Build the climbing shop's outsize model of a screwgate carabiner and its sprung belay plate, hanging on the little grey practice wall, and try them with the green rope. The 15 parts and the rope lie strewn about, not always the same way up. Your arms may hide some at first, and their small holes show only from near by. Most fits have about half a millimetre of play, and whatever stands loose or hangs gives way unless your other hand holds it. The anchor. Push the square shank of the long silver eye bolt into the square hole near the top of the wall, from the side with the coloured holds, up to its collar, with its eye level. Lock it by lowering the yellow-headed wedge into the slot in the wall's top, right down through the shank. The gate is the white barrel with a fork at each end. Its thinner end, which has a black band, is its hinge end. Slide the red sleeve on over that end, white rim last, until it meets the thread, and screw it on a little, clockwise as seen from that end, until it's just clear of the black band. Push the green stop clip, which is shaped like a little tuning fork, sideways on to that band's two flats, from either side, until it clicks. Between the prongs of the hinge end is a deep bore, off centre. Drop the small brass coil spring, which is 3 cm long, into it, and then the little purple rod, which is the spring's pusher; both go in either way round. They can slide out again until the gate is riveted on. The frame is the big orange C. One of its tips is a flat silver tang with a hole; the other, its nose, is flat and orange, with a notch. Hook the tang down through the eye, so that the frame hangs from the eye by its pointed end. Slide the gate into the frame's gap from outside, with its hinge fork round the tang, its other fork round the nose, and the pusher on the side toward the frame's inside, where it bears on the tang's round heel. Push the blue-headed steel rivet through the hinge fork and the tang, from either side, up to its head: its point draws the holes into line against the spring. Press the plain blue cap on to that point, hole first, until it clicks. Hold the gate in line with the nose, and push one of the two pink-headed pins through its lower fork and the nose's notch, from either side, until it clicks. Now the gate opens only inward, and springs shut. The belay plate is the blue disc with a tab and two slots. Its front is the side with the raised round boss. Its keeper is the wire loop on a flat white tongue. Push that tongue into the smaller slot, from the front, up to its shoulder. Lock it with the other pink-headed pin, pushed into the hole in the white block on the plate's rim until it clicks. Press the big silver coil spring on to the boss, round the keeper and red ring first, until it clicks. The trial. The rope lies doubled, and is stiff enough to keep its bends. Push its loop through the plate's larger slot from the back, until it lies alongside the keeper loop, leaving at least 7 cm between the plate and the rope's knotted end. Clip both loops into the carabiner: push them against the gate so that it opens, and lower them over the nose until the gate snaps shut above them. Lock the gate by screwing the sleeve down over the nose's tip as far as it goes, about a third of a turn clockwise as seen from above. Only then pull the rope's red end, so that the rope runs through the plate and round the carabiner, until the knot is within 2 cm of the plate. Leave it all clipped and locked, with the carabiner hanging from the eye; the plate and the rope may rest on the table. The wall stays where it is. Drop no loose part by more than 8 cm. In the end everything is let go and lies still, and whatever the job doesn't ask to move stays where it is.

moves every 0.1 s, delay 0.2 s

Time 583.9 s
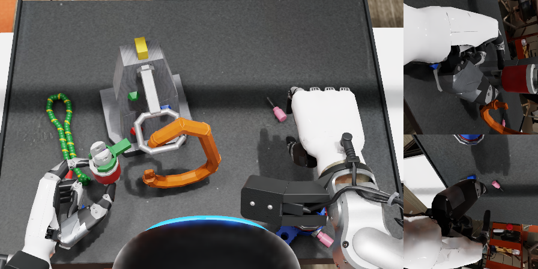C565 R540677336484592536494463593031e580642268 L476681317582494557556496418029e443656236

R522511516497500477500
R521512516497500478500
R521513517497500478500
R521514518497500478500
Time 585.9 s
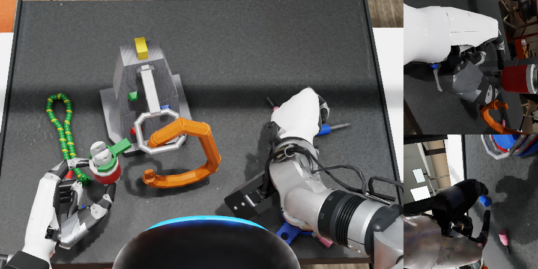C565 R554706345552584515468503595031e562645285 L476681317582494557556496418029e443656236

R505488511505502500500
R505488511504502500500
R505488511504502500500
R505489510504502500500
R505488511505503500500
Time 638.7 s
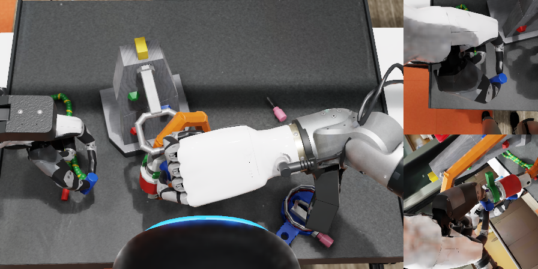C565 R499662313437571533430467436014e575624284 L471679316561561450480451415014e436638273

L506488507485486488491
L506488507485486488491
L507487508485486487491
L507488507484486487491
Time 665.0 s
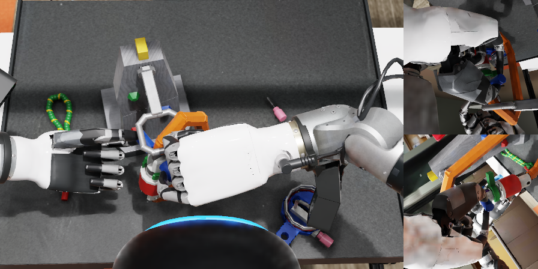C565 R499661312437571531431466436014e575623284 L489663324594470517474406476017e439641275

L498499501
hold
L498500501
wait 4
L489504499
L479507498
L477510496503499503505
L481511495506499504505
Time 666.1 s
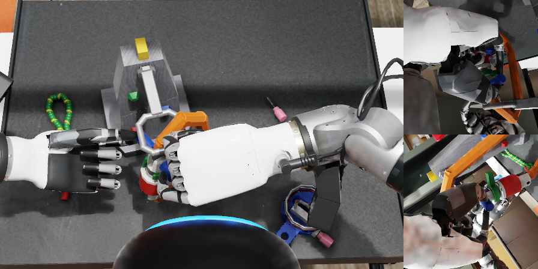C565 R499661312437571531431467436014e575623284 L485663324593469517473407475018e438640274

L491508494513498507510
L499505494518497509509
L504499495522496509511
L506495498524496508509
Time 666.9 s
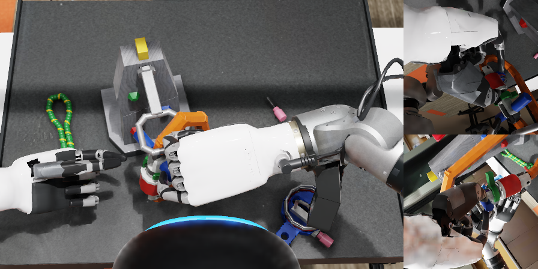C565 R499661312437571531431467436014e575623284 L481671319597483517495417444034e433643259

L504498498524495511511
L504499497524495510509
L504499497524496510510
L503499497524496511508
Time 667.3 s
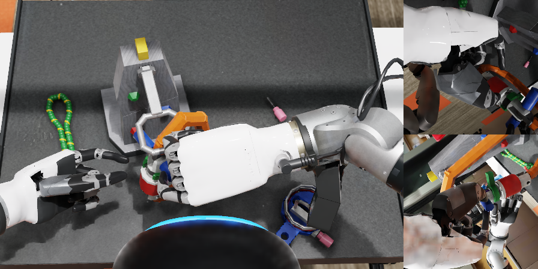C565 R499661312437571531431467436014e575623284 L482672317598491519508433426045e432645250

L503500496523496511506
L504501495523496511500
L503499497516497508500
L504500496515498508500
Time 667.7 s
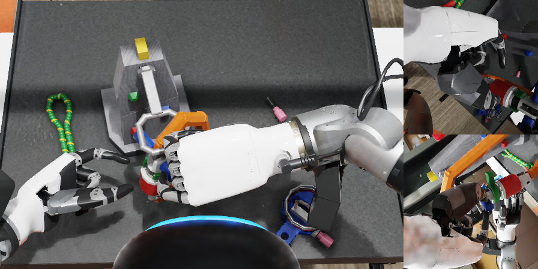C565 R499661312437571531431467436014e575623284 L483673316597497522518452414049e434648243

L504503494515497508500
L504503494513498507500
L505502493515498508500
L505503493517498509500
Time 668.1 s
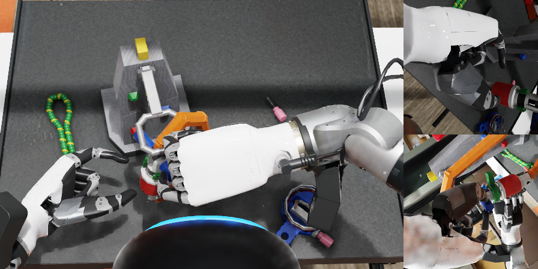C565 R499661312437571531431467436014e575623284 L483674315596502527526472408049e437650238

L505503493513498506500
L503502495507499504500
L502502496
L502501496
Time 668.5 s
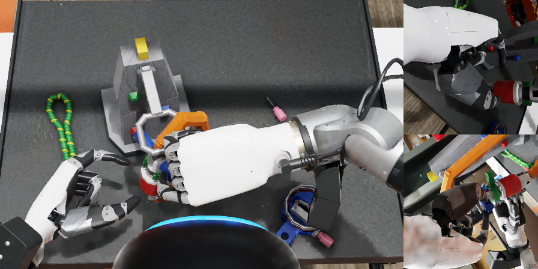C565 R499661312437571531431467436014e575623284 L484674314595506530530488405049e439652235

L503501496
L502501497
L503501497
L503501497
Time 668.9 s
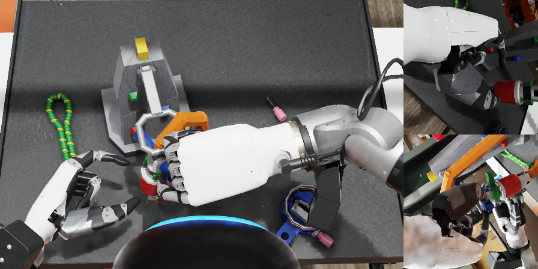C565 R499661312437571531431467436014e575623284 L484675313595506530531489405049e439652235

L503501497
L502501497
L502501497
L502500497
L502500497
L502500497
L502500498
L502500498
L502500498
L502499498
L502499498
L502500498
L501500499
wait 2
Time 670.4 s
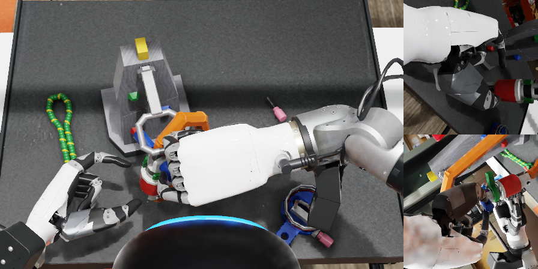C565 R499661312437571531431467436014e575623284 L484675313595506530530489405050e439653234

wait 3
L507500500
L511500502
L513500502
L511501502
L510501502
L509501502
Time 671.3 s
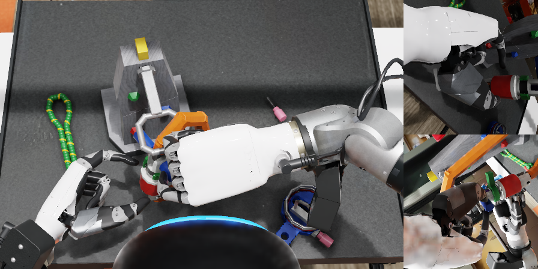C565 R499661312437571531431467436014e575623284 L488674314595506530530489405050e440654235

L509501502
L509501502
L507501501
L504501500
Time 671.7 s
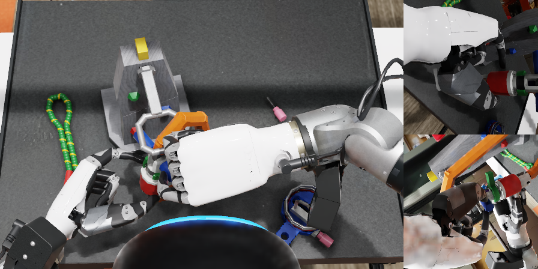C565 R499661312437571531431467436014e575623284 L490675315595506530530489405050e441655236

L502500500
L502499500
L502499500
hold
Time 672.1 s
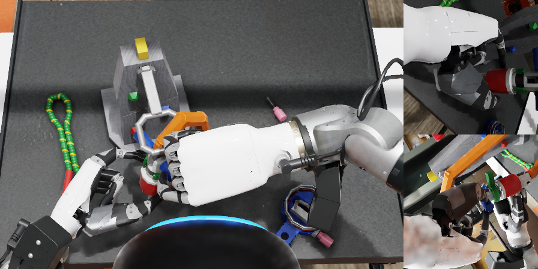C565 R499661312437571531431467436014e575623284 L491675315595506530530489405050e441655237

hold
L501500500500501500460
L501500500500501500460
L501500500500501500467
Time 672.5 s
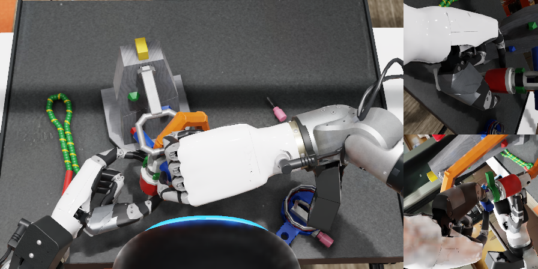C565 R499661312437571531431467436014e575623284 L491675315595506530530489405035e441655237

L500500500500500500469
L500500500500500500469
L500500500500500500469
hold
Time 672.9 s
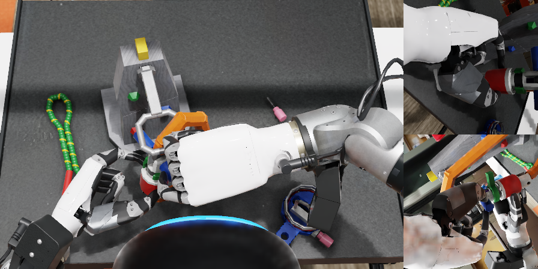C565 R499661312437571531431467436014e575623284 L492675315595506530530489405036e441655237

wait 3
R500500500499500500521
R500499500499500500521
R500500500499500500513
R500498504501501500505
R500498504
R500498504
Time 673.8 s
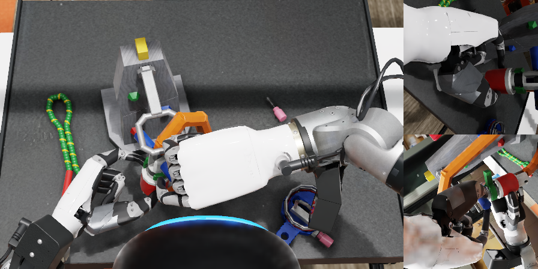C565 R499662311437572528432466435024e575623284 L492675315595506529530489405036e441655237

R500498504
R500498504
R500498504
R500498504
R500498503
R500498503
R500498503
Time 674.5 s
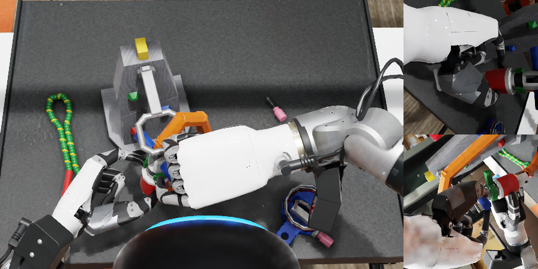C565 R499662311437572529431466436024e575623284 L492675315595506529530489405036e441655237

R500498502
R500498502
R504498497
R509497492
R512495486
R512492483
R515486482
R519481482
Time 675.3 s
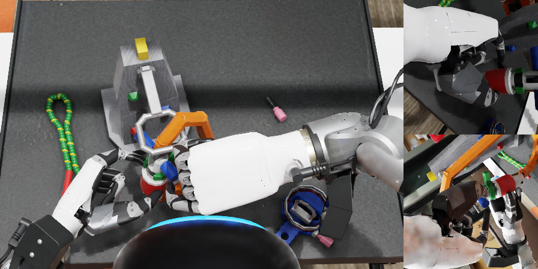C565 R503661308438573530430467436024e578621280 L492675315595506529530489405036e441655237

R519482486498502503500
R517486490495505505500
R512494498492511508500
R509499507491515510500
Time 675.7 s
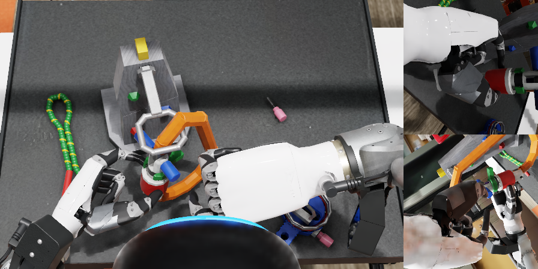C565 R510656304438572531429465439024e583617273 L492675315595506529530489405036e441655237

R507503511490517511500 L500500501502501500490
R508505514490518510500 L500500503503501499490
R510507514489519510500 L500501503504502499490
R511508515489519510500 L501501503504502499490
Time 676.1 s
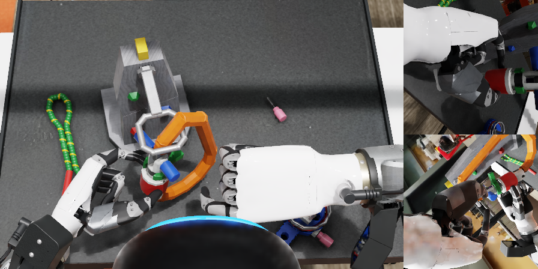C565 R513656306436568534425451457024e585618269 L491675315596506529529490405036e441656237

R511509514489519510500 L501500503504502499490
R511510514490519509500 L501500503504502499490
R512510514490520509500 L501500503505502499490
R511510513489519510500 L501500503505502499490
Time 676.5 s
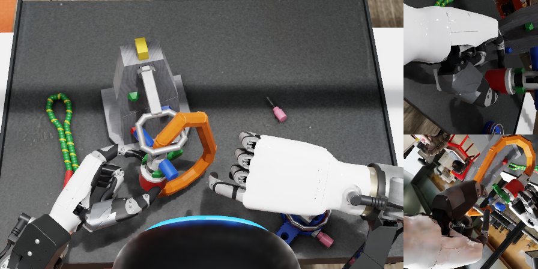C565 R516659311436566540424438481025e586620266 L491675317596504527528494404036e442657239

R510510513489519510500 L501499503505502499490
R509511512489518510500 L501499503504502499490
R510512512489518510500 L501499503504502499490
R509512511489518510500 L501499503505502499490
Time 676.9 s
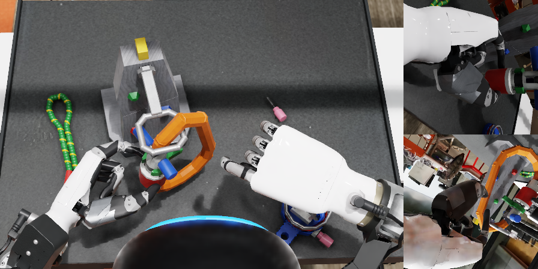C565 R519662316438564546430428506025e586623264 L491675318597502526526499403036e443658240

R509512510489517509500 L501499503505502499490
R507510508491515508500 L502499502504502499490
R506509506492512506500 L502499502503502499490
R503506502495507504500 L502498501
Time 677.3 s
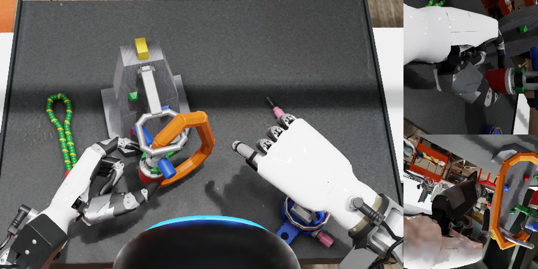C565 R522665320441563551443423528025e586626264 L491675319597501524524504403036e444659242

R503505501496505503500 L501498501
R502506501496506503500 L502498501502501499490
R503507502495507504500 L501498502
R503506503495507505500 L501498502503501499490
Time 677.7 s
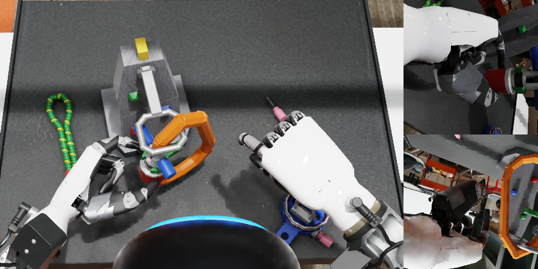C565 R524667322443563553449423537025e586628263 L491676319597500523523505403036e445660243

R502505502496506504500 L502498502
R501504500497504502500 L502498501
R500502498 L502498500
R498501497 L502498500
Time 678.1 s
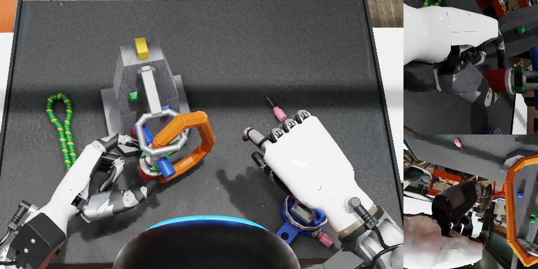C565 R525668324445563555456422545025e586630263 L491676320598500522522507403036e445660244

R499501496 L502498500
R499501496 L502498500
R499501496 L502498500
R499501497 L502498500
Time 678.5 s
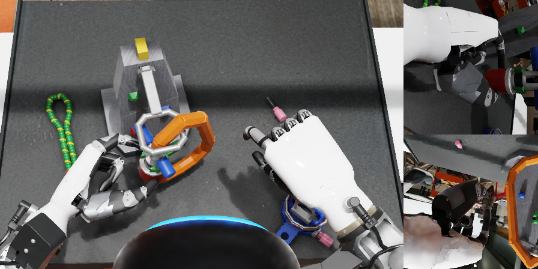C565 R525668324445563555456422546025e586630263 L491676320598499522522507403036e445660244

R499501497 L501498500
R499501497 L501498501
R499501497 L501498501
R499502496
R499501496
R499501497
R498500497
R498501497
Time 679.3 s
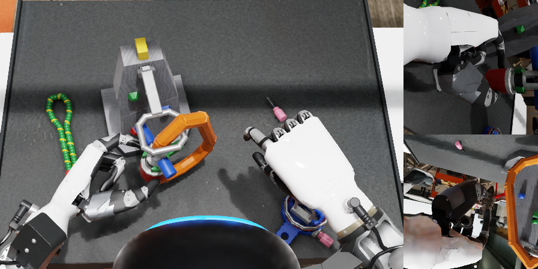C565 R525668324445563555456423546025e586631263 L491675320598499522522507403036e446661244

R502505502496505503500 L500499501502501499490
R505509506493511507500 L500499503503501499490
R508512510490516510500 L499500503504501499490
R509512511490518510500 L499501503504501500490
R509512511490518509500 L499502503504502500490
R509512511490518509500 L499502503504502501490
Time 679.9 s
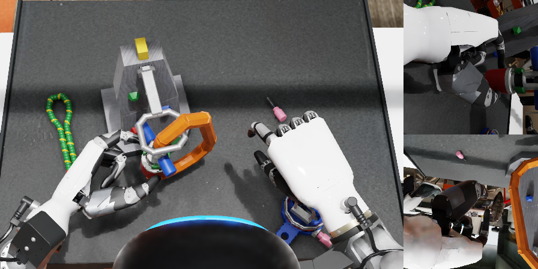C565 R527672327449564557472425559025e585635263 L491675321598497520520511403036e447661246

R509513511490517509500 L499502501
R509513511490517509500 L499502500
R509513511490517509500
R510513511490518509500
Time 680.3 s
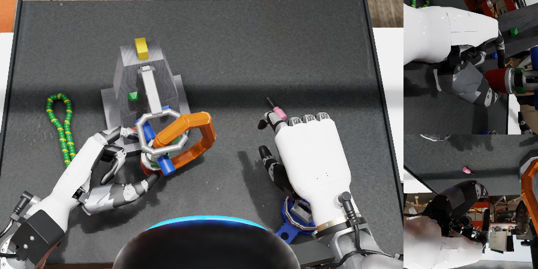C565 R530677331454566559495431573025e582641263 L491675322598496518519515403036e448662248

R510513511490518509500
R510513512490518509500
R512514512490518509500
R513515512490518508500
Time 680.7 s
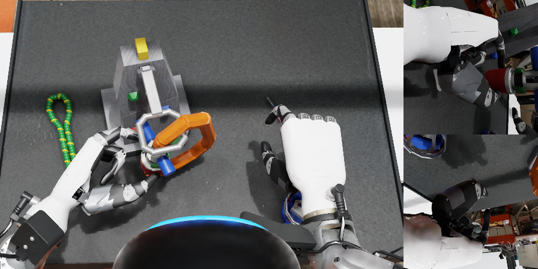C565 R532681335458569560519442579025e578647264 L491675322598497518519515403036e448662248

R512514512490518508500
R512514513490518508500
R512513513491518508500
R512513514491518508500
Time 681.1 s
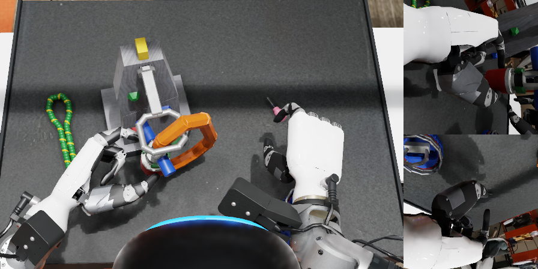C565 R536687339463572558543457580025e572653266 L491675322598497518518515403036e448662248

R512514513491518508500
R512514513490518508500
R513515513490518508500
R512515513490518508500
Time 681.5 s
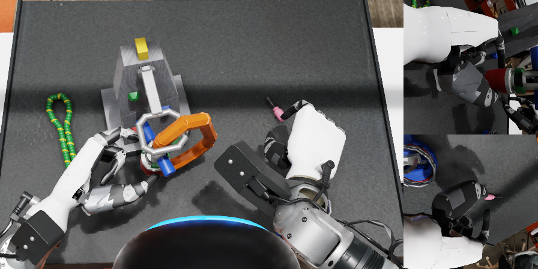C565 R539693344468576557564473572025e564657270 L491675322598497518519515403036e448662248

R511516512491517508500
R510514510492515507500
R508511508494511505500
R506508507495508503500
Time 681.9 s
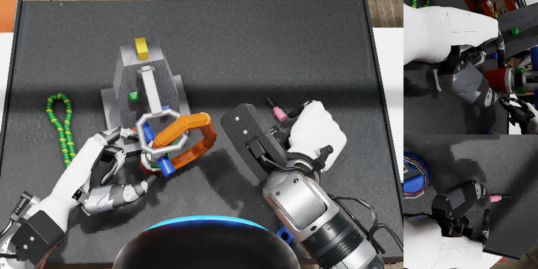C565 R542698348471579554580490559025e556658274 L491675322598497518519515403036e448662248

R503506507497506502500
R501505507498505502500
R500504507498504502500
R500503507498504501500
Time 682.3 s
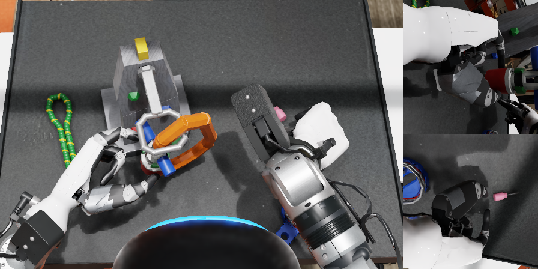C565 R545702350472581551586497551025e552657278 L491675322598497518519515403036e448662248

R499503507498504501500
R498501505
R498498504
R497495504502498499500
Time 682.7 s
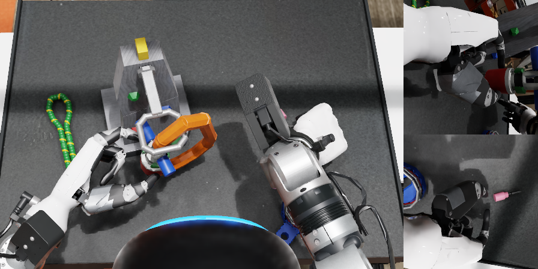C565 R546705351473583549590502544025e550656280 L491675322598497518519515403036e448662248

R496495505503498498500
R496495505503497498500
R496495505503497498500
R498495504502498498500
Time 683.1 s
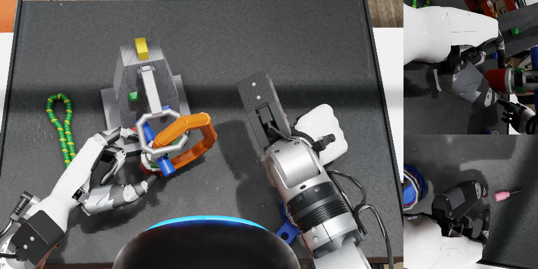C565 R546705351473582550590503544025e550655280 L491675322598497518519515403036e448662248

R497496503502498498500
R497496503501498498500
R497496503501497498500
R497496502501497497500
R496495504502497497500
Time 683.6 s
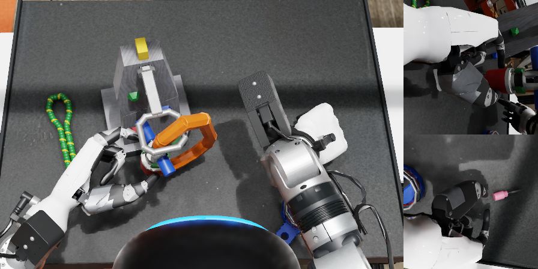C565 R546705351473582550590503544025e550655280 L491675322598497518519515403036e448662248

R496495504502497497500
R496495504502497498500
R496495504502497498500
R496495504502497498500
R496495504503497497500
R496495504502497497500
R497494504502498498500
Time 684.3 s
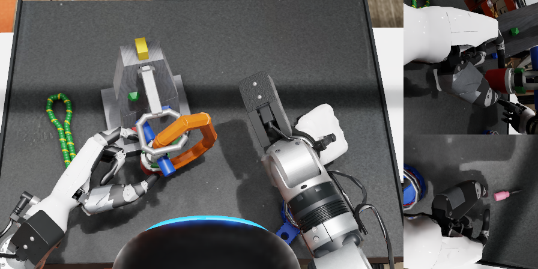C565 R546705351473583549590503544025e550655280 L491675322598497518519515403036e448662248

R498496503502498498500
R498495504502498498500
R498495504502498498500
R498496503502499498500
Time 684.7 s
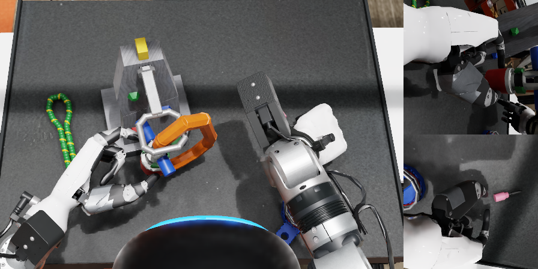C565 R546705351472582549589503545025e550655280 L491675322598497518519515403036e448662248

R499496503502499498500
R499495503502499498500
R499496503502499498500
R499496503502498498500
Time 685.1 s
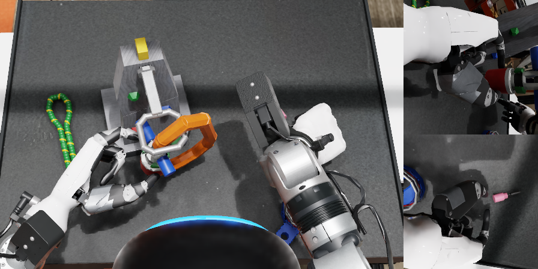C565 R545705351472582550589503545025e550655280 L491675322598497518519515403036e448662248

R499496503502498498500
R499496503502498498500
R499496503501498498500
R499497503501498498500
R500497502
R500497503
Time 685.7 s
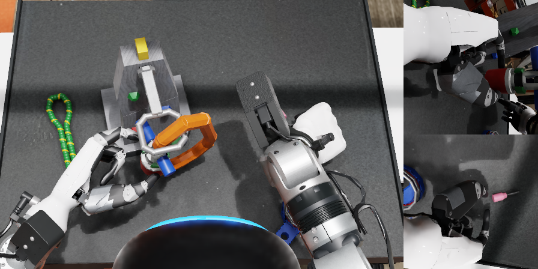C565 R545704351472582550589503546025e550655280 L491675322598497518519515403036e448662248

R500497502
R500497502
R500497503
R500497503
R500497502
R500496503
R500496503
R500496503
R500496503
R500496503
R500496503
R500496503
R499497502
R499497502
R499497502
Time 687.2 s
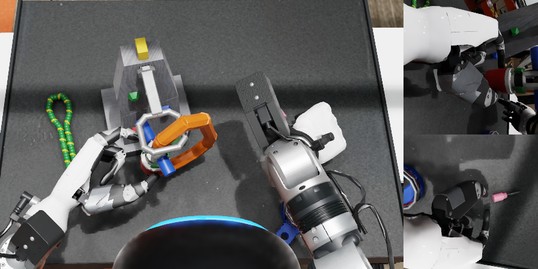C565 R545704351473582550589502546025e550655280 L491675322598497518519515403036e448662248

R499497502
R499497502
R499497502
R499498502
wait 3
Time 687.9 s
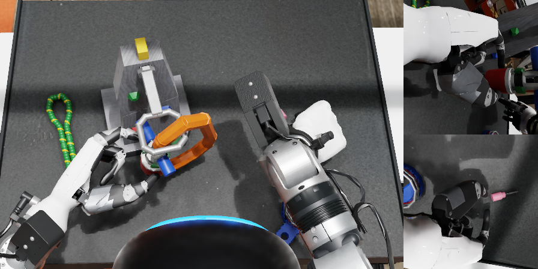C565 R545704352473582550589501546025e549655281 L491675322598497518519515403036e448662248

hold
R499505504500499499500
R497509507499498498500
R497511508498498499500
R498509504
R500509502
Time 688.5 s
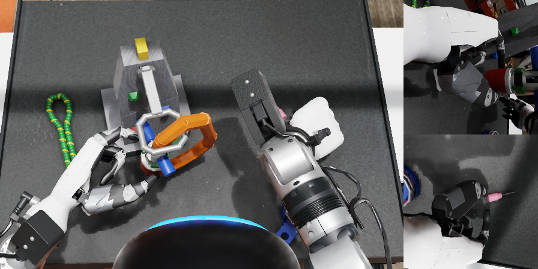C565 R544705354473582550588500548025e548654282 L491675322598497518519515403036e448662248

R498508502499499499500
R498508504
R499506502
R499506502
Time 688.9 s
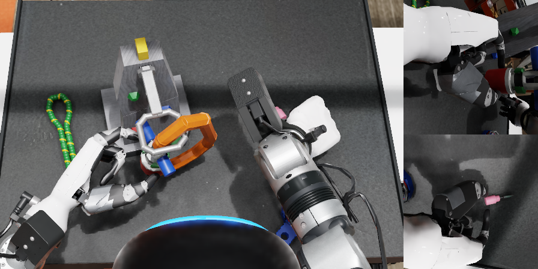C565 R543707355473583548587500548025e546652284 L491675322598497518519515403036e448662248

R498507502
R498506502
R500504500
hold
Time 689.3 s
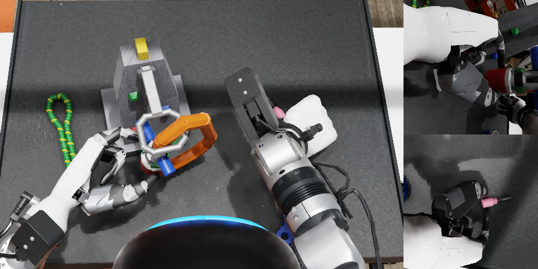C565 R543709356474583548587500548025e544651286 L491675322598497518519515403036e448662248

hold
hold
R499501500500499501494
R499501500500499501494
R500501500500499501491
